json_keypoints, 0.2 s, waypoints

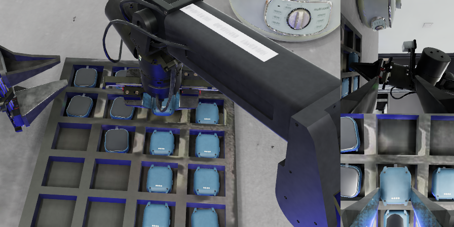R 390 57 63, 26 4 -97, 14 -99 -1, 38. L 342 202 159, 56 -83 1, 0 1 100, 49. Camera -34 -38 625, 58 11 -80, 19 -98 0
{"right": {"points": [359.3, 52.1, 178.7, 386.2, 85.6, 63.0, 394.0, 28.5, 62.6]}, "left": {"points": [275.3, 301.5, 157.1, 342.0, 202.2, 193.0, 342.2, 201.3, 124.4]}}

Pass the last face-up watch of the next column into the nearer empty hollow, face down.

{"right": {"points": [359.9, 51.6, 178.1, 387.6, 79.0, 62.2, 393.6, 32.7, 62.1]}, "left": {"points": [275.4, 301.2, 157.0, 342.0, 202.0, 193.2, 342.3, 201.0, 124.0]}}
